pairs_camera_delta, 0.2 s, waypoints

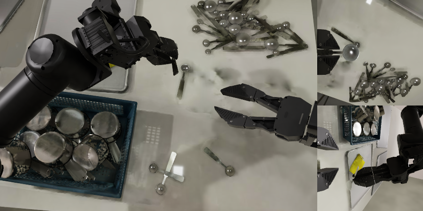R 147 -9 635, -83 -26 49, 37 -92 14, 37. L 28 -126 706, 53 9 85, 75 -51 -41, 12. Camera 782, 0 -33 -95

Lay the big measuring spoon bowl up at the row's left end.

R: position x=-3 y=+32 z=+14 rotation rx=-5.9 ry=+6.9 rz=+1.3 grip=+1 | L: position x=-3 y=+7 z=+19 rotation rx=+5.9 ry=-4.7 rz=+6.4 grip=-12
